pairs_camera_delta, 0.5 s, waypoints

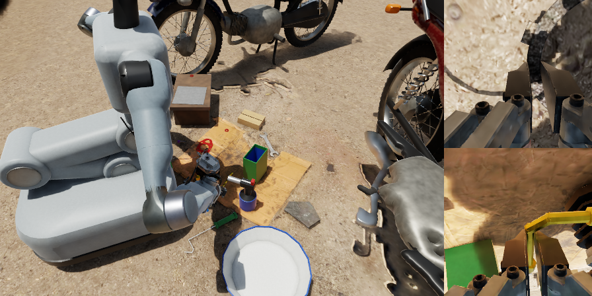R 2 190 1286, 24 7 97, -86 -45 24, 7. L -476 -261 1746, 0 71 71, 100 -6 7, 10. Camera 1109, 0 -71 -71

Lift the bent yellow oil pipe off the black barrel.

R: position x=+3 y=+16 z=+14 rotation rx=-0.3 ry=+0.2 rz=-0.4 grip=-7 | L: position x=+0 y=+14 z=+14 rotation rx=+0.0 ry=+0.0 rz=-0.2 grip=-10
